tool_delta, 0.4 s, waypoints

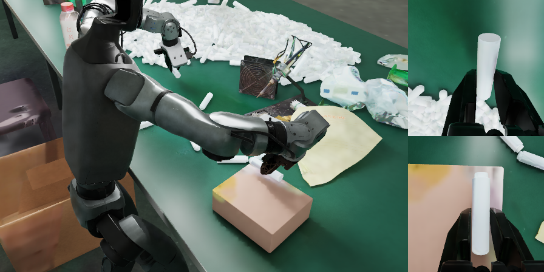R 140 595 648, -35 88 31, 71 3 71, 17. L -98 628 1171, 5 98 20, -93 12 -35, 17. Camera 693, 0 61 79, 100 0 0

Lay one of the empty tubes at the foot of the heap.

R488502511498499501486 L444516519499498482486
